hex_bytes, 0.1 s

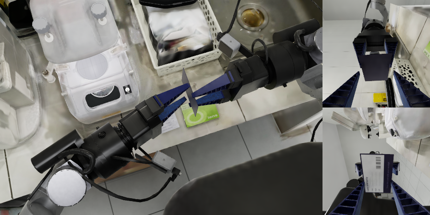R 69 554 208, -95 0 -32, 0 100 0, 55. L 48 556 216, 83 1 56, -1 100 0, 72. Camera 724, 0 95 32, 100 0 0

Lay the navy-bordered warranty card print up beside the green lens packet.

8008008008008008008917F98077EC80080080049F
